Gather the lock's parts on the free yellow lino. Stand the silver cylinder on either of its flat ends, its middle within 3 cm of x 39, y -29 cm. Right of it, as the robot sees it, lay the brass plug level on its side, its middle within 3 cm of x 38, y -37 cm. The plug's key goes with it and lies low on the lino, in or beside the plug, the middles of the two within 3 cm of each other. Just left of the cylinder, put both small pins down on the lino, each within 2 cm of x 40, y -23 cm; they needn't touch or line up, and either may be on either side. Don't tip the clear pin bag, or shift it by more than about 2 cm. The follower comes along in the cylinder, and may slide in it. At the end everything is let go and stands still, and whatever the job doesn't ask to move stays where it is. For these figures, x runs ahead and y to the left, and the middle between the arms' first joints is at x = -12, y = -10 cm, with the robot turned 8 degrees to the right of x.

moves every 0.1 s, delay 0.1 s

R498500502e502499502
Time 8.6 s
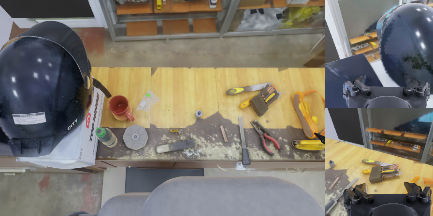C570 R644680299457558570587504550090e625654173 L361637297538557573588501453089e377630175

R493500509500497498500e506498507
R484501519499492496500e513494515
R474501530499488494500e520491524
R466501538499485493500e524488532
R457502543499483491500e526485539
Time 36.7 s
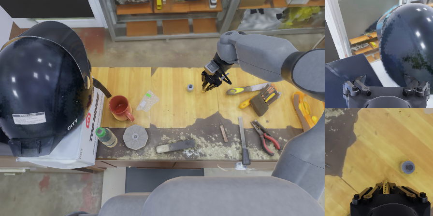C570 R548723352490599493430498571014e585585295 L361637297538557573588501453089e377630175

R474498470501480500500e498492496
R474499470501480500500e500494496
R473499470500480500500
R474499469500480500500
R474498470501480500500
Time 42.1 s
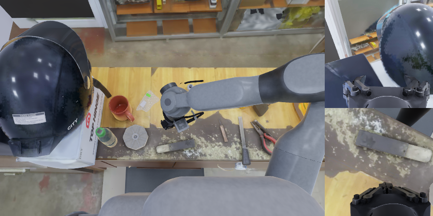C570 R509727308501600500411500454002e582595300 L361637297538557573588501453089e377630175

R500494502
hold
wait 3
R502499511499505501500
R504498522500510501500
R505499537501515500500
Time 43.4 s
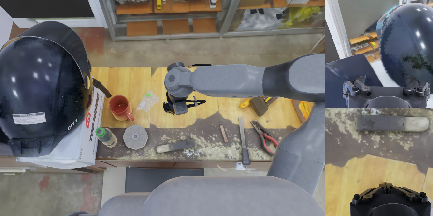C570 R512723325499600499402499480002e584594299 L361637297538557573588501453089e377630175

R505501531501511500500
R505500536500515500500
R505500532501512499500e499512505
R505500533501512499500e498513505
R503501535500514501500
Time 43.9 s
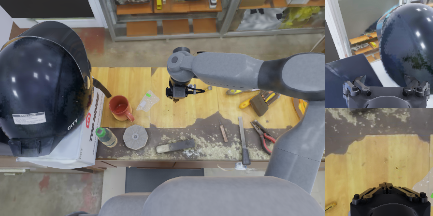C570 R514724339500600499400500501002e583597301 L361637297538557573588501453089e377630175

R503500532501512501500
R502503527501510500500
R502505525501510500500
R503505525501510500500
R503505521501508500500
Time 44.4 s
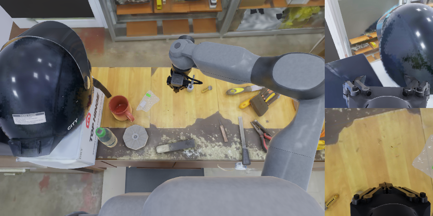C570 R515725351499600499402499518002e580602303 L361637297538557573588501453089e377630175

R502503514501504500500e501511503
R502505508501503500500e502512503
R501507508
R502508508
R501506508500502500500
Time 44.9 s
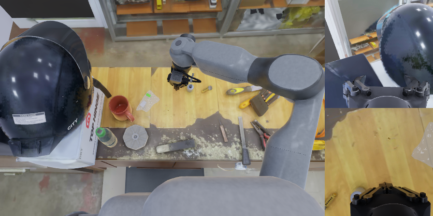C570 R516728355499600500403499526002e580606305 L361637297538557573588501453089e377630175

R501505507
R501505507
R501506507501502500500e502511502
R502506507e503512502
R501503505
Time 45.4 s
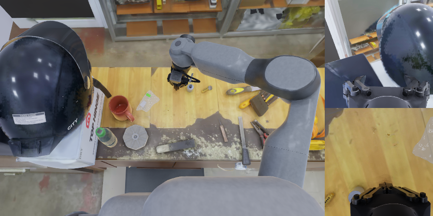C570 R516730357499600499404500527002e580609305 L361637297538557573588501453089e377630175

R502500506
R502500505
R502500505
R502500504
R501500503
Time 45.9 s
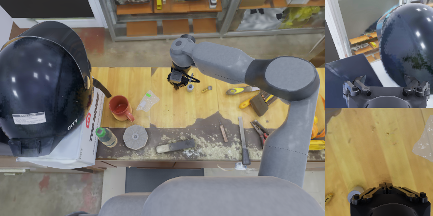C570 R516731357499600500404499528002e580610306 L361637297538557573588501453089e377630175

hold
hold
hold
R500499500500500500513
R500499500500500500513
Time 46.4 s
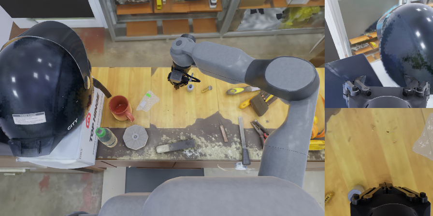C570 R517731358499600500404499528003e580610305 L361637297538557573588501453089e377630175

R498487496500503500509
R497475491500506500500
R490477478500507500500
R486486467500508500500
R486493462499507500500
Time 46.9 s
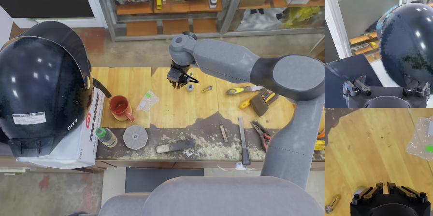C570 R516724356500600501407499537013e582606304 L361637297538557573588501453089e377630175

R486496462499507500500
R486499463499507500500
R487501465499505501500e505501499
R490500471499504501500e505502499
R493501480
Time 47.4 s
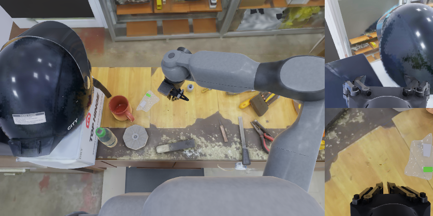C570 R509722339500600501415499552013e584604303 L361637297538557573588501453089e377630175

R495505484499501500500
R495509485499503500500
R495510484
R496508486499501500500
R497506488
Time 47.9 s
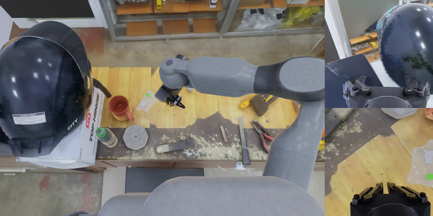C570 R507725335499600501418499557013e584605303 L361637297538557573588501453089e377630175

R497506488499501500500
R497506488
R497506488499500500500
R497505489499500500500
R498504490
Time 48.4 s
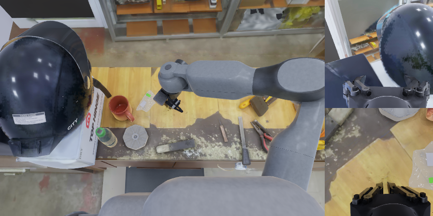C570 R506727333499600501420498559013e584606304 L361637297538557573588501453089e377630175

R499503491
R499502492
R499501493
R499501493
R499501493e501504501
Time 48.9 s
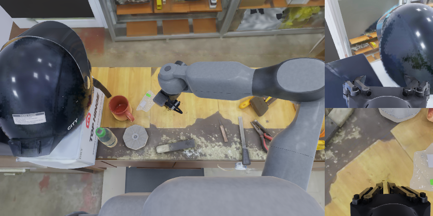C570 R506728332499600501420498560013e584607304 L361637297538557573588501453089e377630175

R500501496
R499500498
hold
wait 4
R501503501500508500500
R502505503499514500500
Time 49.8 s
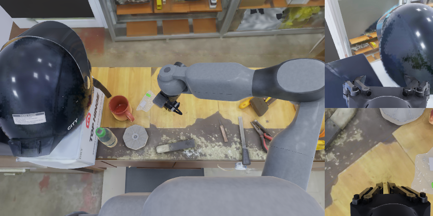C570 R506728330499600501421499561013e584608304 L361637297538557573588501453089e377630175

R500505501499509500500
R500504505500503500500
R499502505
R500502505
R500502505
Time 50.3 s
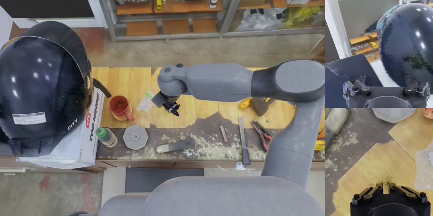C570 R506730330499600499426500568013e584610304 L361637297538557573588501453089e377630175

R500503504
R500503504501501500493
R500503505501501500493
R501502504
R501502503
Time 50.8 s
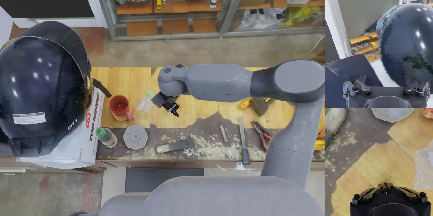C570 R506731330499600500427499568005e584610304 L361637297538557573588501453089e377630175

R502497503
R502492503
R501483503
R499477503
R498484502
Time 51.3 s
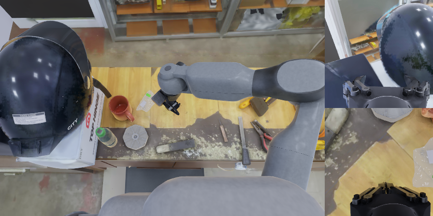C570 R507727331500600500427500569004e584608304 L361637297538557573588501453089e377630175

R499493500
R500499498
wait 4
R504498510
R508498521
R513498535
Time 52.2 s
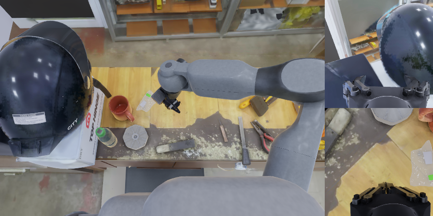C570 R506724331499600499426500567004e585606303 L361637297538557573588501453089e377630175

R516499540
R513500533
R512504529
R511506527
R510506525
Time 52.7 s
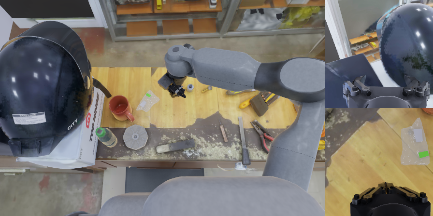C570 R512724346499600500426499568004e585608303 L361637297538557573588501453089e377630175

R508505521
R505504515
R504506510
R503508508
R503508507
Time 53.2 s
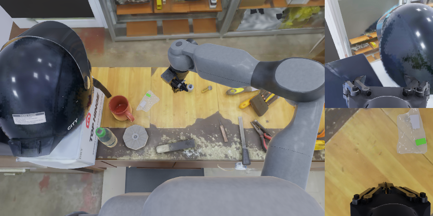C570 R514726352499600500427499568004e584610304 L361637297538557573588501453089e377630175

R503507507
R502506507
R502506507
R502506507
R503506506
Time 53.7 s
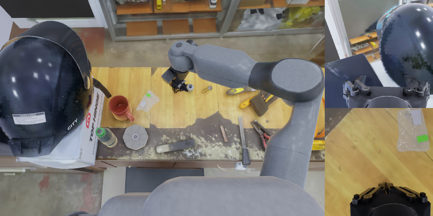C570 R515729353499600500427500568004e583612305 L361637297538557573588501453089e377630175

R502504505
R502502505
R501500505
R501500505
R501500505
R502500505
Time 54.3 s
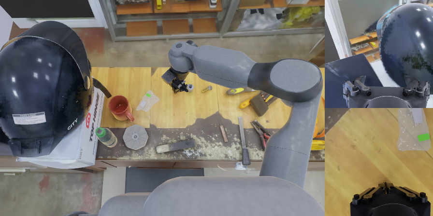C570 R515731353499600500427500568004e583612305 L361637297538557573588501453089e377630175

R501500503
R501501502
hold
hold
hold
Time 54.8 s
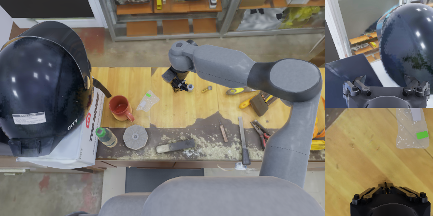C570 R515731355499600500427499568004e583612305 L361637297538557573588501453089e377630175

R500499500500500500508
R500499500500500500508
R500487500500500500506
R500477500
R501462499
R503455495
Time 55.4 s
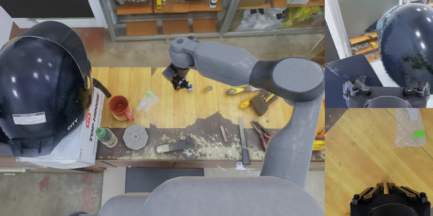C570 R517725355500600500428500569011e584609304 L361637297538557573588501453089e377630175

R506452494
R510453492
R506471494e508478490
R500489497e501487495
R500500496
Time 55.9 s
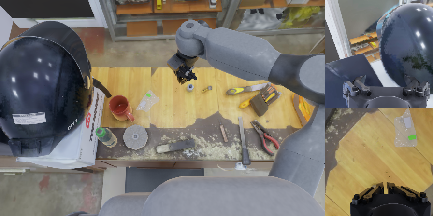C570 R520707354499600501428499569011e589599299 L361637297538557573588501453089e377630175

R498501494
R498500495
R498500495
R498500497
R499500498
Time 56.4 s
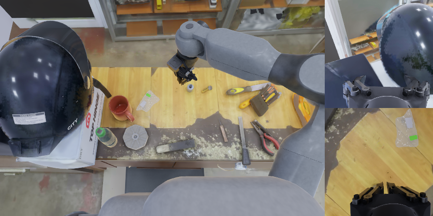C570 R520707353499600500427499569011e589598299 L361637297538557573588501453089e377630175

hold
hold
hold
hold
hold
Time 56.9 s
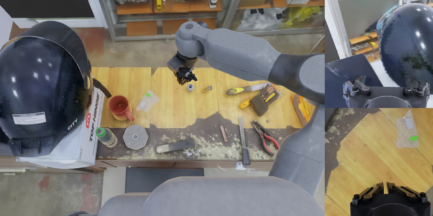C570 R520707353499600500427499569011e589598299 L361637297538557573588501453089e377630175

hold
hold
hold
hold
hold
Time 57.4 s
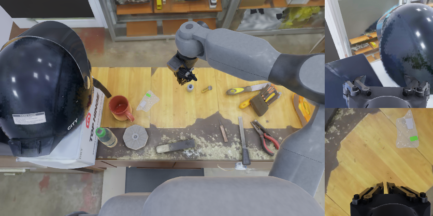C570 R520707353499600500427499568011e589598299 L361637297538557573588501453089e377630175

hold
hold
hold
hold
hold
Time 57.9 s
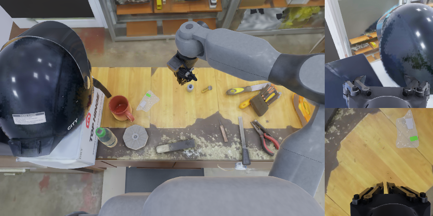C570 R520707353499600500427499568011e589598299 L361637297538557573588501453089e377630175

done
